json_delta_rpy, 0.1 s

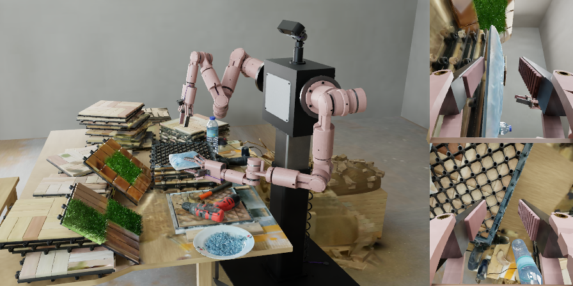R 355 -373 237, 20 1 -98, 17 -98 3, 45. L 436 -53 153, 58 -82 -2, 2 -1 100, 47. Camera 944 1675 908, -32 -88 -34, -94 35 0

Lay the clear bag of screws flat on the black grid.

{"right": {"grip": 0.56}, "left": {"position": {"x": -0.3, "y": 12.2, "z": 0.3}, "rotation": {"roll": 0.1, "pitch": 0.1, "yaw": 0.1}, "grip": 0.59}}
